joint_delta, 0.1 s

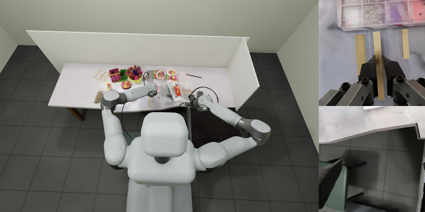R joints 11 27 -62 104 129 -33 34, 507 -181 111, 31 32 -90, 9 -95 -30, 100. L joints -18 -70 78 -65 -140 22 -50, 653 104 31, 34 4 -94, 9 -100 -1, 7. Camera -164 10 1328, 48 1 -88, 4 -100 1

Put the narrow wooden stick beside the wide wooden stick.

R500500500500500500500501 L501500498501499499501493
